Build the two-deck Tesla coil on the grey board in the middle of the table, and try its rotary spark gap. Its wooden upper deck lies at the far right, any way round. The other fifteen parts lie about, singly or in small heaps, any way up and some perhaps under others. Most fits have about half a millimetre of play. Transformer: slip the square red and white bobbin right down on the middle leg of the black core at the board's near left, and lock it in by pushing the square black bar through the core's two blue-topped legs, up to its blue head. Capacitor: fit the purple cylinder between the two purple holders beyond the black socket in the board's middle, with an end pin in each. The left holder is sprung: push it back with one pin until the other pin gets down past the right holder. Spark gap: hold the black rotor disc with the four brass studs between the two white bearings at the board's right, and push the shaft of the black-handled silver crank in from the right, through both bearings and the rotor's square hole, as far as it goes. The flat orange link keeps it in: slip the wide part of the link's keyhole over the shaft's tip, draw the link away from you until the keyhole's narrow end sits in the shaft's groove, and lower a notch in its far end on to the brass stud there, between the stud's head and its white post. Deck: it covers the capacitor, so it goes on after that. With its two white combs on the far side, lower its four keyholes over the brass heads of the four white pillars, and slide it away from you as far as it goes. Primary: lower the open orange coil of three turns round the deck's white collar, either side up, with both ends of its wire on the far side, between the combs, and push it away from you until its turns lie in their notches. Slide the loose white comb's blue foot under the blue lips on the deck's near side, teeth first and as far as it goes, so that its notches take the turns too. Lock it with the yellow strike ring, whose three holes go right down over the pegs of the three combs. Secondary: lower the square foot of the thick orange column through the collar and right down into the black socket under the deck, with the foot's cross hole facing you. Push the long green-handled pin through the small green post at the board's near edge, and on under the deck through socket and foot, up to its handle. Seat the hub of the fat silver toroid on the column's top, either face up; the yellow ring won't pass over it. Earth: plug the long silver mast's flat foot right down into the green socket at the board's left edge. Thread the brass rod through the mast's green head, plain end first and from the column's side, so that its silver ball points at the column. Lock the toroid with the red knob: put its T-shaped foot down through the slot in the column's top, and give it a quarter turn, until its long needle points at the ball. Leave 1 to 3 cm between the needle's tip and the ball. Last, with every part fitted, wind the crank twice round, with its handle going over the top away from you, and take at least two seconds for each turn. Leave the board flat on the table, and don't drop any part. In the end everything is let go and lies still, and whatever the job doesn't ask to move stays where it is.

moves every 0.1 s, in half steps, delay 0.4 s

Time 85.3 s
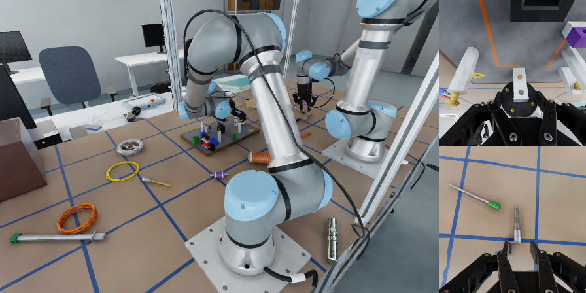C533 R624627544525596512569490429045 L529632529554570547435499576070

R514528513485502516500
R510530510485502516500
R509532508485502516500
R507532505485502516500
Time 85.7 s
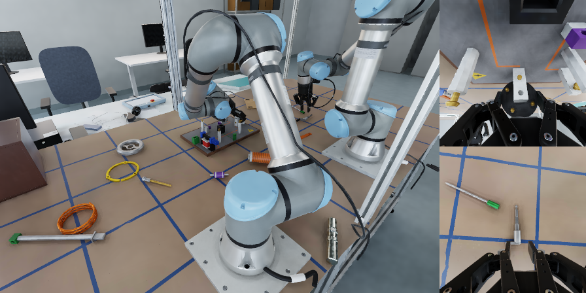C533 R625629545521597507570490429036 L529632529554570547435499576070

R507532505485502516500
R506528503487500514500
R504524503490500510500
R502522500492500509500
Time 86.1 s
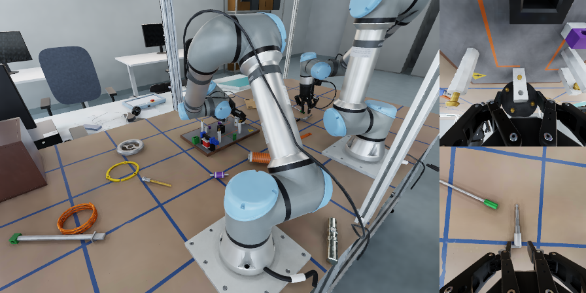C533 R627633546515599501569490429035 L529632529554570547435499576070

R502522500495500505500
R502520500
R502518500497500504500
R500518500
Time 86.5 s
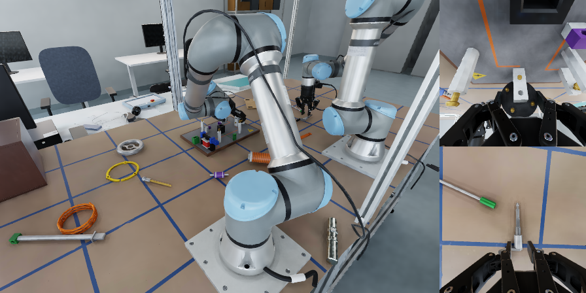C533 R627636547510599496570490429035 L529632529554570547435499576070

R500516498
R500516498497500504500
R500514498
R500512498
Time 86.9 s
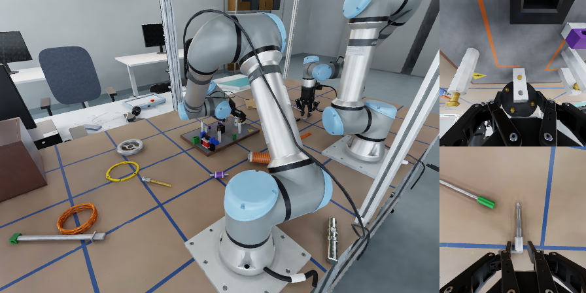C533 R627639547508600495570490429035 L529632529554570547435499576070

R500510498
R500510498
R500508498
R500508498
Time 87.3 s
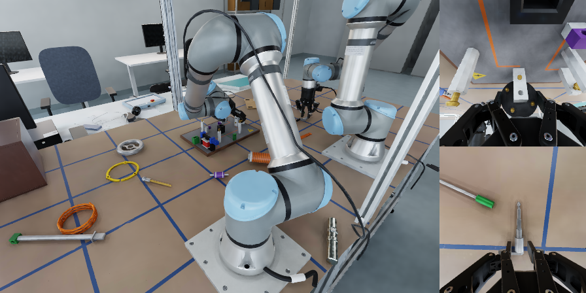C533 R628640547507600494570490429035 L529632529554570547435499576070

R500508498
R500510498
R500510500
R500510500
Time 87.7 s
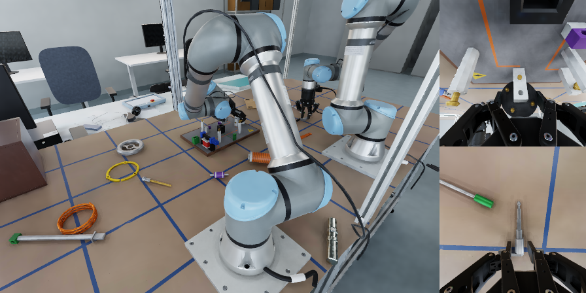C533 R628641547507600494570491429035 L529632529554570547435499576070

R500510500
R500510498
R500508498
R500506498
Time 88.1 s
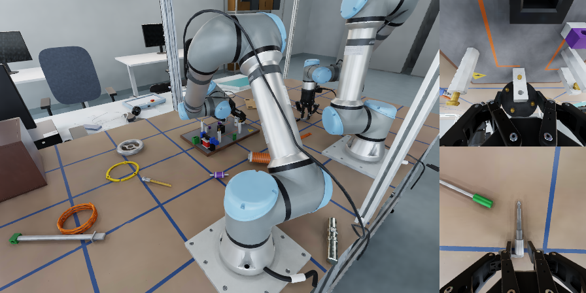C533 R628642547507600494570491429035 L529632529554570547435499576070

R500504498
hold
hold
hold
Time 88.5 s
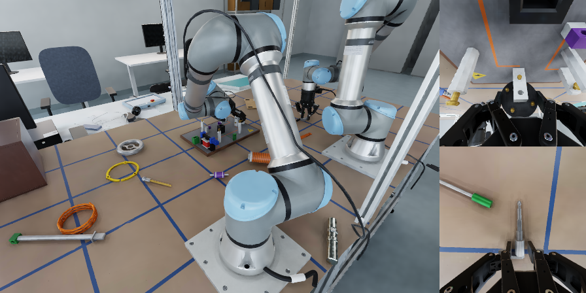C533 R628643546507600494570491429035 L529632529554570547435499576070

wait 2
R500500500500500500466
R500500500500500500466
R500500500500500500466
hold
R500500500500500500480
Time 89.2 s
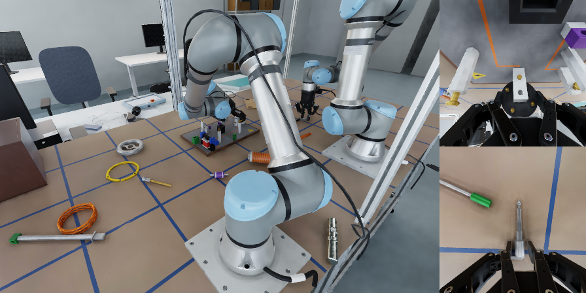C533 R628644546507600493570491429035 L529632529554570547435499576070

R500500500500500500482
R500500500500500500482
R500500500500500500482
hold
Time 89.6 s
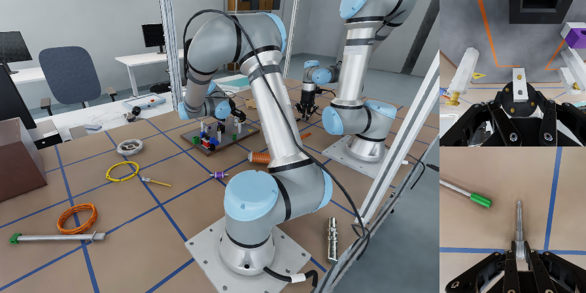C533 R628644546507600493570491429018 L529632529554570547435499576070

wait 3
R500488500
R500476500
R500472500
R499462504
R499458504
R499452504
R499456504
R500466502
